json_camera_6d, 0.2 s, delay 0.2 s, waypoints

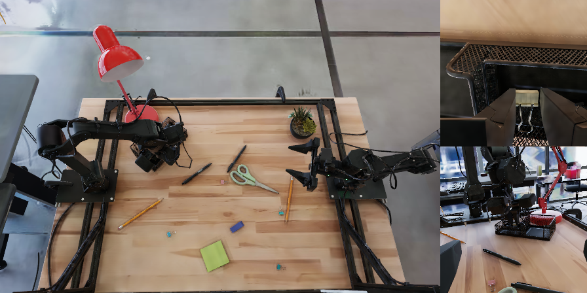R 230 42 901, -97 -21 8, 22 -85 47, 80. L -227 18 1065, -5 20 98, -63 76 -19, 14. Camera 1026, 1 -42 -91
{"right": {"position": [0.230, 0.042, 0.901], "rotation": [0.033, -0.475, -0.879, 0.220, -0.855, 0.470], "gripper": 0.080}, "left": {"position": [-0.227, 0.018, 1.065], "rotation": [0.778, 0.623, -0.083, -0.626, 0.757, -0.185], "gripper": 0.014}}

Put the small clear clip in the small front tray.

{"right": {"position": [0.229, 0.042, 0.901], "rotation": [0.034, -0.475, -0.879, 0.220, -0.855, 0.470], "gripper": 0.080}, "left": {"position": [-0.228, 0.023, 1.079], "rotation": [0.777, 0.624, -0.084, -0.627, 0.757, -0.184], "gripper": 0.000}}
